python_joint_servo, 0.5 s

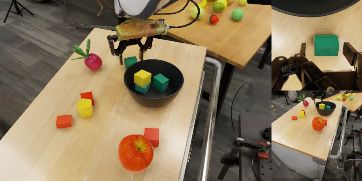R joints -23 23 4 -107 -2 131 38, 596 -212 30, -1 0 -100, 84 54 0, 65. Camera 389 438 549, 20 -69 -69, -96 -28 0
arm.servo_j([-0.401, 0.402, 0.062, -1.870, -0.034, 2.289, 0.666])
arm.gripper.move(0.065)

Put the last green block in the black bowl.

arm.servo_j([-0.400, 0.387, 0.063, -1.895, -0.032, 2.307, 0.683])
arm.gripper.move(0.064)
